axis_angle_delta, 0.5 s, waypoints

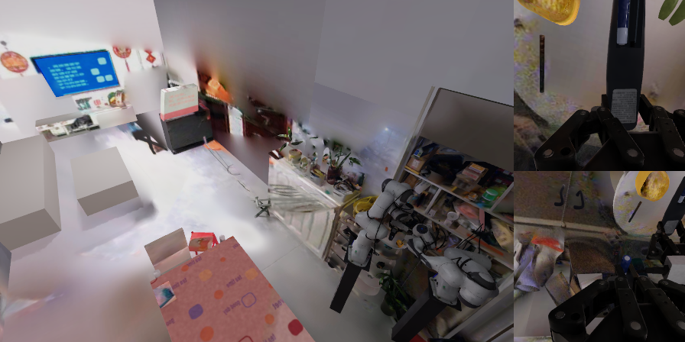R 237 -54 185, 61 -16 -78, 26 97 0, 9. L 367 65 12, 1 3 -100, 18 98 3, 42. Camera -1488 495 1805, 70 38 -61, 48 -88 0

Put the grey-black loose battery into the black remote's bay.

right position: -0.6 6.8 -6.9; rotation: -0.17 -0.13 0.98 2.7; gripper: 0.0
left position: -0.2 0.0 -0.6; rotation: 0.16 0.98 0.14 0.4; gripper: 0.1
